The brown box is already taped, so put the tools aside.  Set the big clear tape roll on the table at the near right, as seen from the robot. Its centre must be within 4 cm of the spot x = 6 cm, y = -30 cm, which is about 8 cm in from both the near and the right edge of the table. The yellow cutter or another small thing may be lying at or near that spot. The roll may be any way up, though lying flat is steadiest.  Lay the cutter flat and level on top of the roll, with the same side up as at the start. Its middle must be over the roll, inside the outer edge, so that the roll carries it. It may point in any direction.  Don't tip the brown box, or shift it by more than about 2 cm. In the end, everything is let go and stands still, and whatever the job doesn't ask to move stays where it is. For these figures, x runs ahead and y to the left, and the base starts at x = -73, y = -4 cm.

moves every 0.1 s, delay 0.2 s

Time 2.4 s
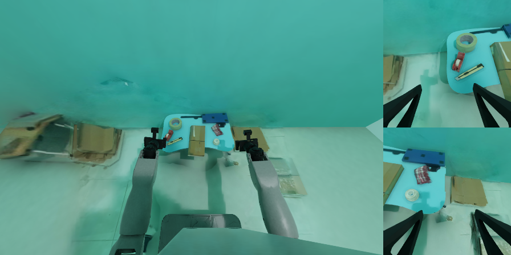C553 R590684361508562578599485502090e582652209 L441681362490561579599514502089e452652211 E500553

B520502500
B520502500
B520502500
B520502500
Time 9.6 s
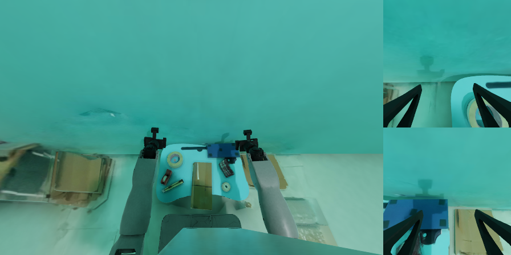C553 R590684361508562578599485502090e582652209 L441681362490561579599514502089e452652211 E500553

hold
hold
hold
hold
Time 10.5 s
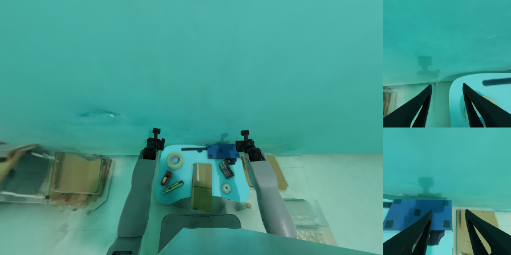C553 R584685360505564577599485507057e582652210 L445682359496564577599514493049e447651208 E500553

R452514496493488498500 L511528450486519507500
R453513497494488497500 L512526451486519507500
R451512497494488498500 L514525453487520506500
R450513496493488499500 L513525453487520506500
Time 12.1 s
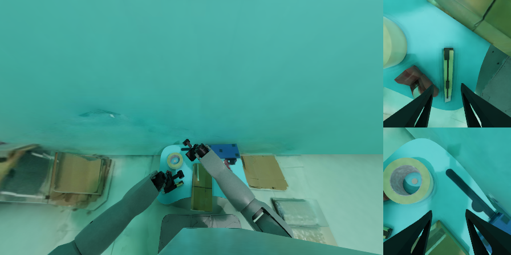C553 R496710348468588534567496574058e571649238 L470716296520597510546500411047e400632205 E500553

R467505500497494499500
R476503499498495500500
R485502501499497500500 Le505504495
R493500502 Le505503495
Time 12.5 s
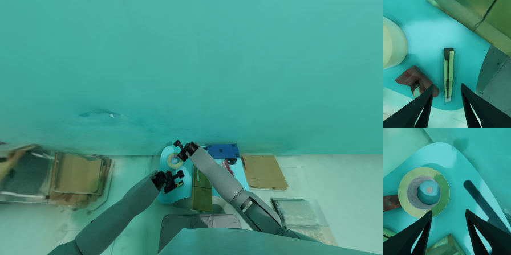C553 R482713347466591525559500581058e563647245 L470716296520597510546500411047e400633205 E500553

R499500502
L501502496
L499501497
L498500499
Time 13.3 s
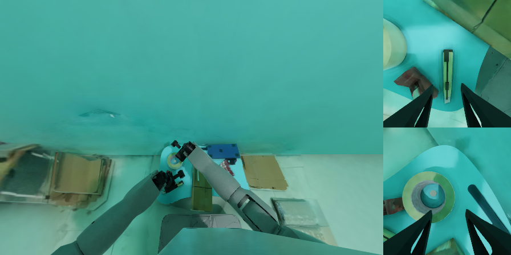C553 R480713347466591524557500582058e561646247 L471716296520597510547499412047e402633205 E500553

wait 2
R497507502 L502508500
R494514505 L504515500501501500500
R491521507 L505521500
R488523508 L509524499500501499500
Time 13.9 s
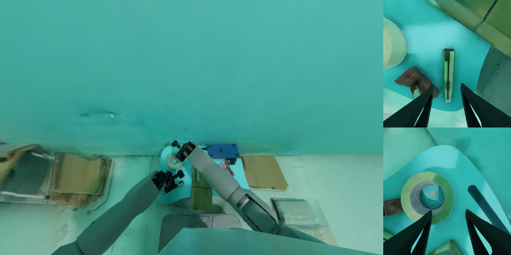C553 R479715347466591524557500582058e560646248 L470718297520598510546500411047e402634204 E500553

R488522507 L509524501
R488520506 L508523503
R490516506 L507518506e519511500
R493513505 L506513508e518510499
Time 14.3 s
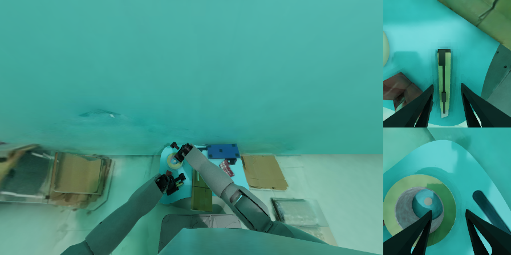C553 R476725350466591524557500582058e553643251 L472728295520598509546499411047e407637204 E500553

R495508504e495494511 L507509504
R497507502e499495510 L506507500
R499503503500499500460 L504504500500501499460
R502501503500500500460 L502501502500500499460
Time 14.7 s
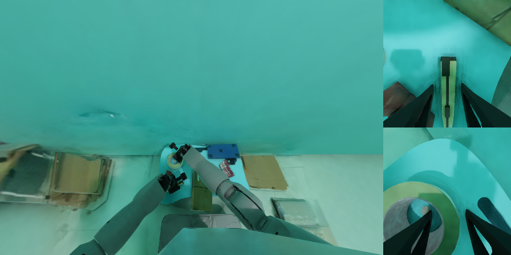C553 R473730351465591524557500582058e549641255 L474733297520597511546500411047e412640204 E500553

R502500501500501500460 L502500502500500500468
R502501500500501500470 L501500501500500500478
R502501500500501500470 L501500501500500500479
R502501501500501499470 L501501500500500500479
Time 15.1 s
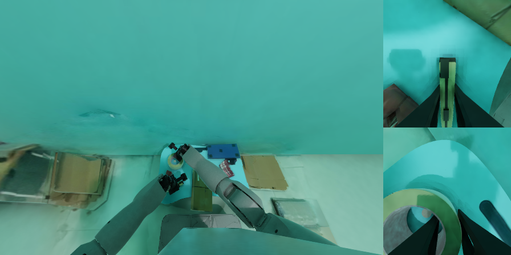C553 R472730352465591523556500583031e549640256 L474733297521597510545500411022e412640204 E500553

R502494501 L501494500
R501487500 L500487500
R500474500 L500474500
R497464501 L500465501e491494494
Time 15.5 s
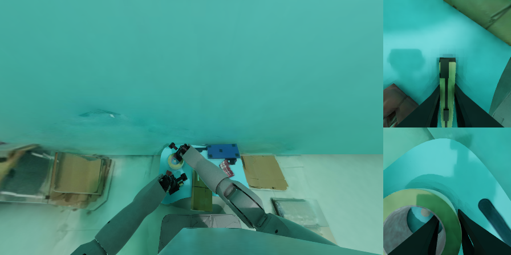C553 R473729352467591523557500582031e550640256 L475733297521597510545499411022e412640204 E500553

R496458502 L498460502e490494494
R497458502 L499462500
R496474501 L501478496
R497490500 L499492499
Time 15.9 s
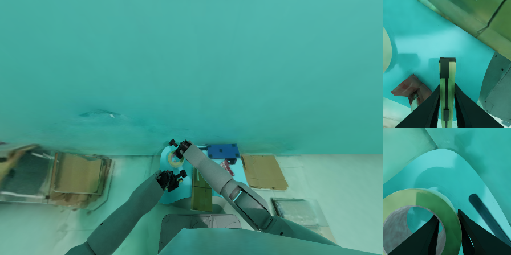C553 R474717352467592523558500582031e555642254 L474719298520597511546500411022e409638203 E500553

R498499498e504500502 L498501499
R498500498
R497497500
R498495503
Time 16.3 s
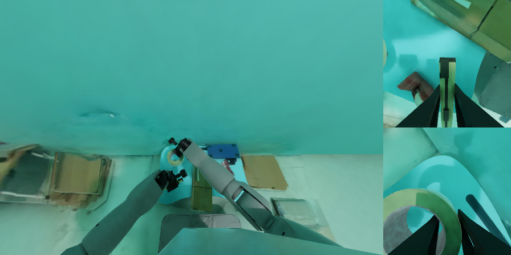C553 R474713352467591524558499582031e557642254 L475715297521597510545500411022e406636203 E500553

R498496502
R498498501
R498499500
hold
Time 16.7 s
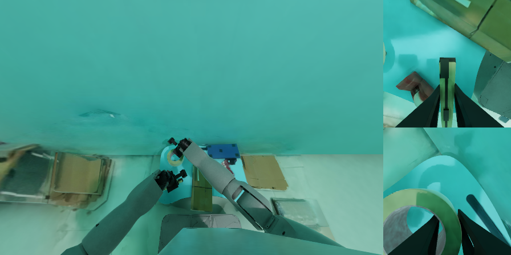C553 R474713352467591524557500582031e557642255 L475715297521597510545500411022e406636203 E500553

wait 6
R511500497
R523500493
R543503487
R560508484499502499490
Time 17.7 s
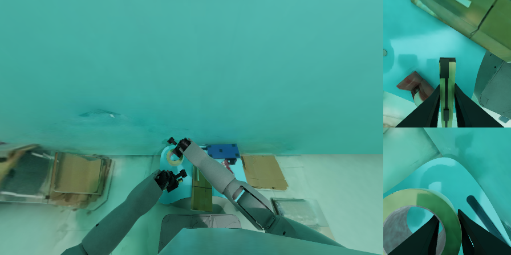C553 R474710352465591524556500583031e560643254 L474715297520597510545500411022e406637203 E500553

R567512479499503499490 Le508505493
R567511478499502498490 Le510506492
R561508476 L503501499
R558507476499501499490 L505501497
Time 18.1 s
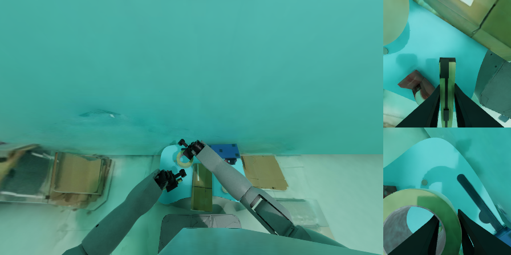C553 R495711347466591525558500582031e576646247 L473715298520597511546501411022e407637202 E500553

R558505479e542501468 L507499501500503500490
R558506476500502500490 L513498502501506500490e512507501
R558508473 L530497501501511500490e516510508
R557510470 L544495501501513499490
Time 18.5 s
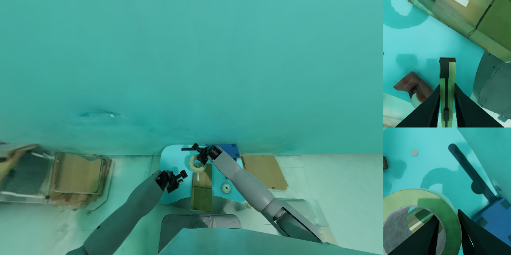C553 R517711339465590525559500581031e595647236 L476716296520598509543499410022e409638202 E500553

R558510470499501499490 L550493502500515499490
R558509472 L545492508501515500490
R556508471499502499490 L543491513503515500490e523512526
R556509469 L544492512503515500490e528512523
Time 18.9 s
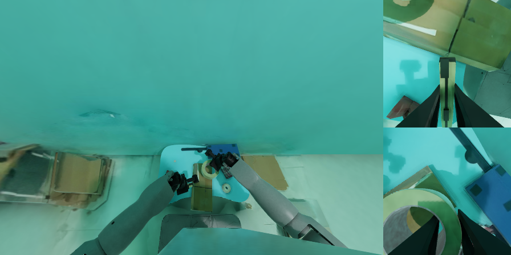C553 R538714330466590525560500580031e610644223 L493715292523597503524497403022e414641208 E500553

R555509468 L549493505501515500490
R555510466 L552494500499516499490
R555510466499501499490 L544493508502514500490
R554509467 L538492513503512500490e531509519
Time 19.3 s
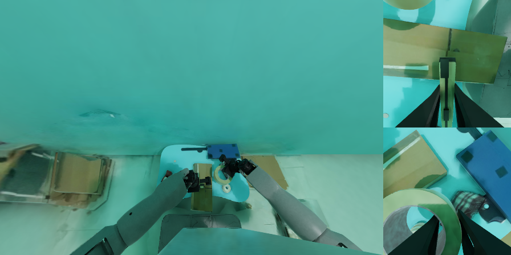C553 R559715320466590526562500579031e624638212 L511714292523597498502497400022e423645217 E500553

R548509470499501499490 L534493509502511500490e530508513
R543508472 L534494504501510499490
R534506478 L527496499499508500490
R529504482499501499490 L520496505501506500490
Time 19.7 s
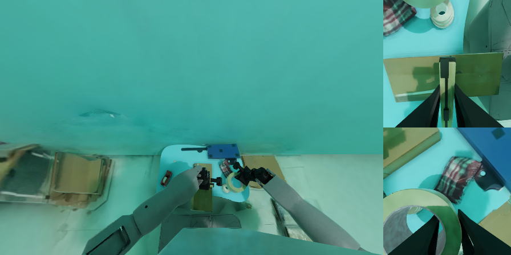C553 R579718310466590526563501578031e635631201 L526712294523597496484500401022e432647225 E500553

R520504487 L512495510502504500490e515503504
R513503490 L509496506501503501490e513503500
R507502494 L505498502
R505502497 L504499500
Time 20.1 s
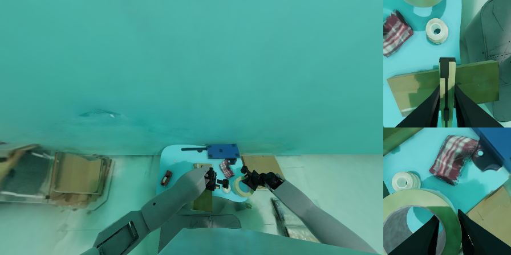C553 R588719304467591526564501577031e640626196 L533711294523597494476500403022e437648229 E500553

R503501499
R503501499
R503501499
R503501499
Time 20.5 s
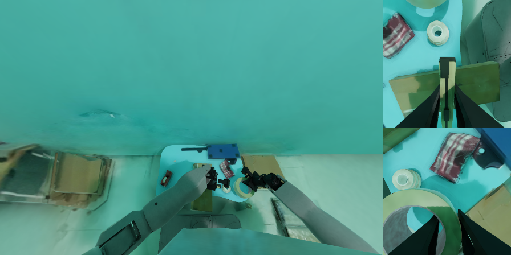C553 R589719303467591526563501577031e640625196 L534711294522597494475500403022e439649229 E500553

R502501499
R502501500
hold
hold
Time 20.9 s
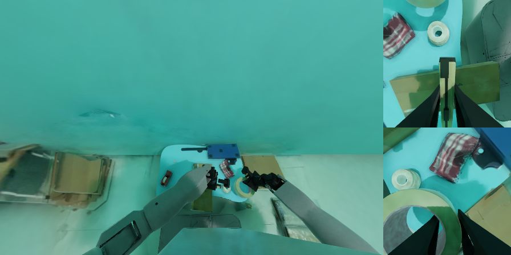C553 R590719303467591526563501577031e640625196 L534711295522597494475500403022e439649229 E500553

hold
R501506499
R501512500
R500517499
R499519501501501499490
R496516502
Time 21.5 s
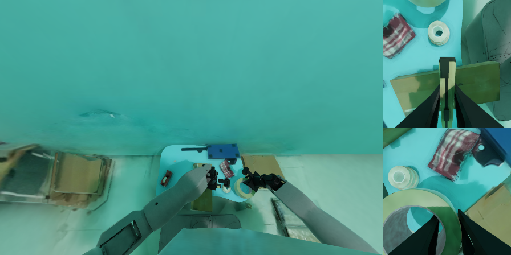C553 R591722303467591526564501577031e640626196 L534710295522597494475500403022e439649229 E500553

R494513501 Le504502493
R497510502 Le505503492
R499508504 L502501498
R498506504 L501501497
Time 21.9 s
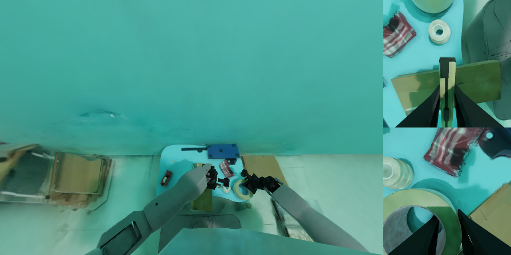C553 R591728302468591526564500577031e638628196 L534710295522597494475500403022e440649228 E500553

R497504503
R496502502500500500515
R496502501500500500515
R496501501500500500514
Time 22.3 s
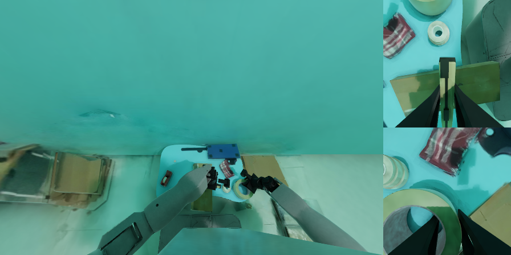C553 R592730303468591527564500577031e637629197 L534711295522597494475500403022e441649227 E500553

R497501500
R498502499
R498503499
R498502499
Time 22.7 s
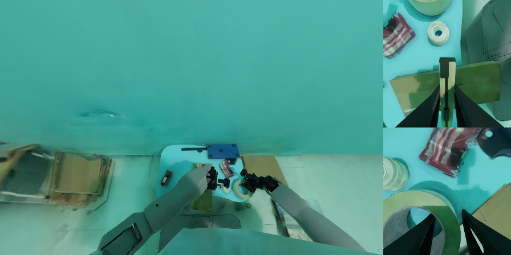C553 R591730303468591527564500577045e636629197 L534711295522597494475500403022e441649227 E500553

R502492497
R506483494
R511470489 L511500499500503500490
R519462485 L521500499500505500490e517503504
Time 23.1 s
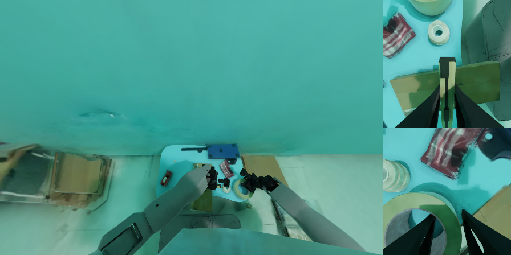C553 R590728303468591527564500576045e637628196 L534711295522597494475500403022e441649227 E500553

R532464484501500501500 L539500498500510499490e530503512
R539470484502501503500 L553497501501512498490
R550481485502502504500 L559494503501513499490
R553487486503502505500 L558493505502513499490
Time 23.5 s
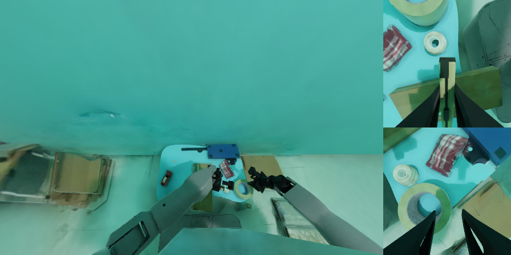C553 R599712302466589531566499575045e645619190 L543713292521597491466498406022e448650229 E500553

R552489488504502505500 L556494506502514499490
R553491488503503504500 L555496504501513499490
R543493488502502504500 L551496504501512500490
R535495490501502504500 L549495503501511500490e540488526
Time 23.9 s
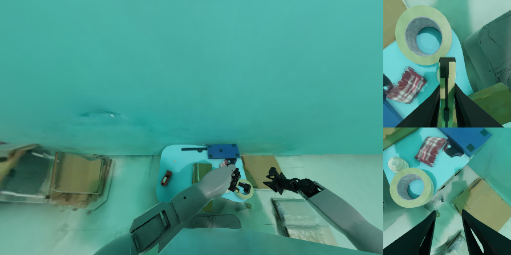C553 R620704300461583539569498572045e652609184 L565712292520597487448500415022e465649238 E500553

R524497493 L540495503501509500490e532488523
R516499495500500501500 L532495506501507499490
R506500496 L521497507501505499490
R502501496 L513499504500503500490
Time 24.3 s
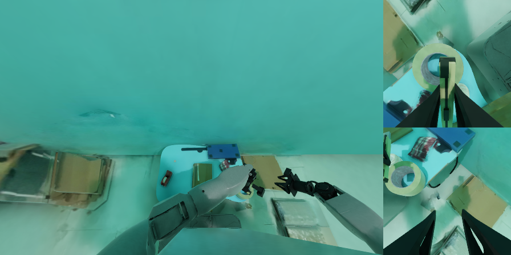C553 R633701299458580543571499570045e655604181 L583711291518597485436500423022e479645246 E500553

R501501497 L505500501
Re498502498 L502500501e499498506
Re498502498 Le497498506
L499499504
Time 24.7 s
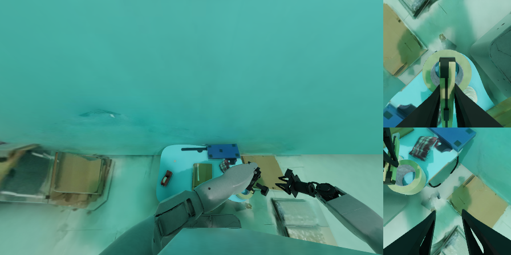C553 R633701298458580542571500571045e655604180 L588711292517597484433500426022e484643248 E500553

R500502498 L499499505
R500501499 L498499504
L499500503
L499500502
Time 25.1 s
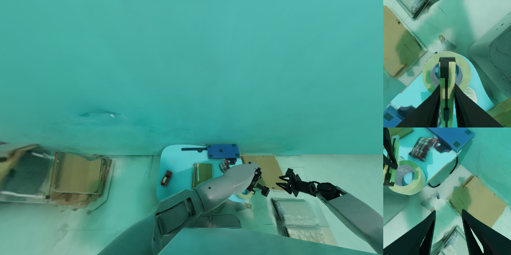C553 R634700299458580543571499571045e655604180 L588711291517597484432500426022e484643249 E500553

hold
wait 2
L502506498
L503512497
L504516495
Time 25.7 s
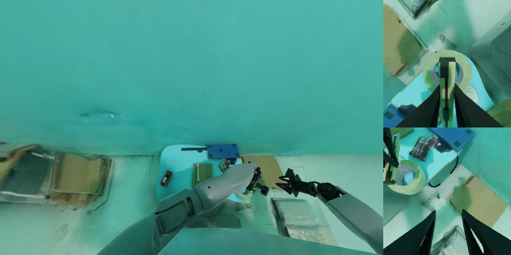C553 R634700298458580542570500571045e655604180 L588711292517597484433500426022e484643249 E500553

L506517492
L508514492
L507513490e505498503
L506511491e503498504
